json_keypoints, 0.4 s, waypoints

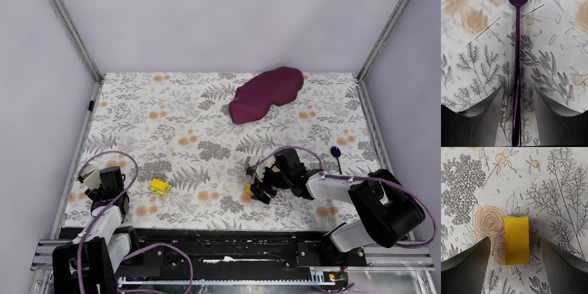R 214 -83 28, 19 73 -66, 96 -27 -2, 55. L 189 423 19, 45 63 -64, 81 -58 0, 34. Camera -175 25 969, 51 1 -86, 0 -100 -1
{"right": {"points": [190.8, -171.0, 107.2, 177.3, -73.3, 29.2, 249.9, -93.6, 27.7]}, "left": {"points": [135.2, 347.5, 95.6, 211.1, 406.8, 19.1, 166.9, 438.3, 18.9]}}

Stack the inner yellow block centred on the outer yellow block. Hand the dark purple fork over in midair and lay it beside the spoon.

{"right": {"points": [191.6, -170.2, 105.7, 178.3, -72.1, 28.0, 251.3, -92.2, 27.0]}, "left": {"points": [134.0, 347.6, 96.0, 209.9, 405.1, 17.8, 164.3, 438.1, 18.1]}}
